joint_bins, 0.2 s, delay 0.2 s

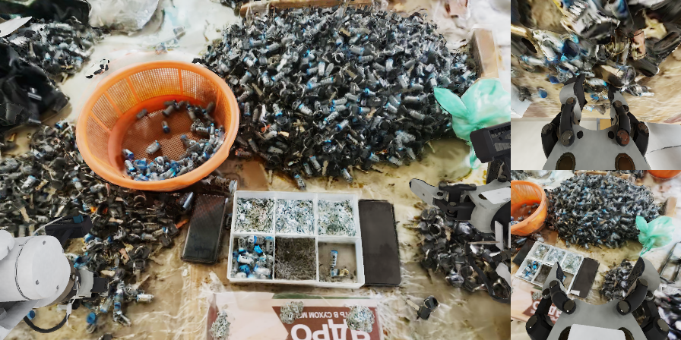R joints -69 -50 84 -136 -55 25 79, 456 -240 232, 81 14 -56, 15 -99 -2, 121. L joints -10 -26 28 -97 -14 26 -59, 378 361 17, -1 0 -100, -3 -100 0, 39. Camera 275 71 717, 41 -5 -91, -12 -99 0

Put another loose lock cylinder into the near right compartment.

128 128 128 128 128 128 128 255 124 130 128 125 129 128 124 0
